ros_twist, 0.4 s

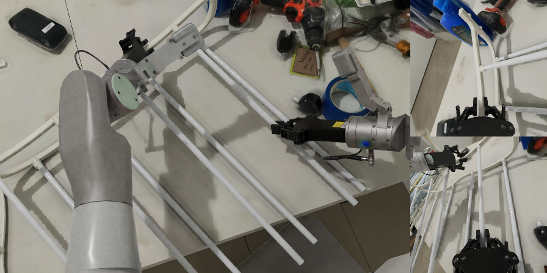R 347 -126 74, 74 44 -51, 14 -84 -53, 11. L 641 -27 108, 54 -61 -58, -76 -6 -65, 14. Camera 191 195 800, 30 -25 -92, -64 -76 0

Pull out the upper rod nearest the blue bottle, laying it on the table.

right_twist: {linear: {x: -0.032, y: -0.002, z: -0.005}, angular: {x: 0.00, y: 0.00, z: 0.00}}
right_gripper: {position: 0.000}
left_twist: {linear: {x: 0.000, y: -0.002, z: 0.002}, angular: {x: 0.00, y: 0.00, z: 0.00}}
left_gripper: {position: 0.000}
